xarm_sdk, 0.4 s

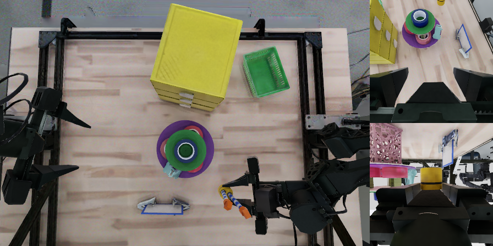R -145 -121 143, -9 94 -34, -100 -9 1, 35. L -13 205 300, -16 -59 -79, -97 26 1, 78. Camera 1 3 699, 8 -2 -100, 0 -100 2
right.set_servo_cartesian([-145.0, -121.0, 142.8, 179.1, 70.2, -85.7])
right.set_gripper_position(373)
left.set_servo_cartesian([-12.9, 205.2, 300.4, 179.6, -37.5, -104.7])
left.set_gripper_position(844)

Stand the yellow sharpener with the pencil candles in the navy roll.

right.set_servo_cartesian([-131.0, -105.8, 220.3, 179.8, 70.1, -84.8])
right.set_gripper_position(229)
left.set_servo_cartesian([-12.9, 205.2, 300.3, 179.5, -37.4, -104.7])
left.set_gripper_position(850)
